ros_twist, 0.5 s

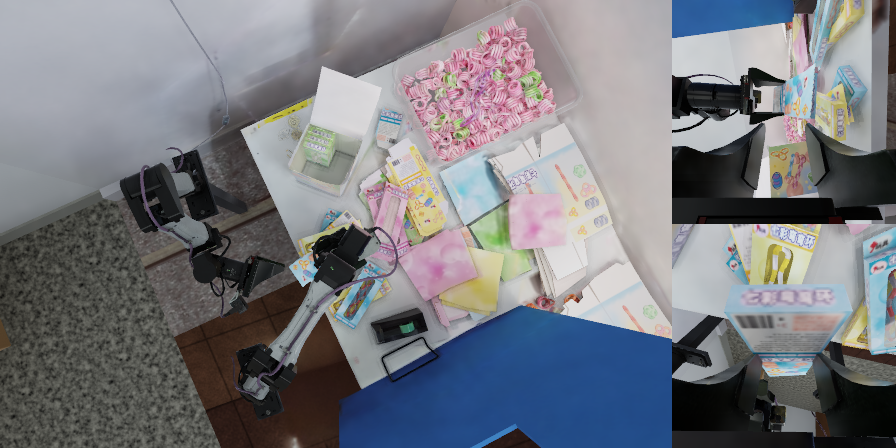R 316 -29 134, 8 19 -98, 23 -96 -17, 60. L 178 -16 139, 82 -57 -10, -5 12 -99, 49. Camera 339 -25 1284, 2 6 -100, 94 -33 0

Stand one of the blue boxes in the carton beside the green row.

right_twist: {linear: {x: 0.002, y: -0.030, z: -0.001}, angular: {x: 0.10, y: 0.15, z: -0.07}}
right_gripper: {position: 0.050}
left_twist: {linear: {x: -0.010, y: -0.017, z: -0.005}, angular: {x: 0.21, y: -0.19, z: -0.13}}
left_gripper: {position: 0.050}
